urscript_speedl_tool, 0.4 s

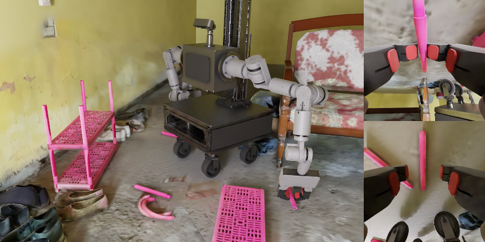R 71 946 2527, 2 100 0, 97 -2 24, 106. L 603 1012 1524, 8 85 52, -98 -2 18, 2. Camera 1042, 0 34 94, 100 0 0

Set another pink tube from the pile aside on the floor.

speedl(in_tool([0.000, 0.000, 0.000, 0.00, 0.00, 0.00]), a=5) # right
rq_move(0) # right
speedl(in_tool([-0.009, -0.011, -0.001, 0.01, -0.01, -0.01]), a=5) # left
rq_move(139) # left
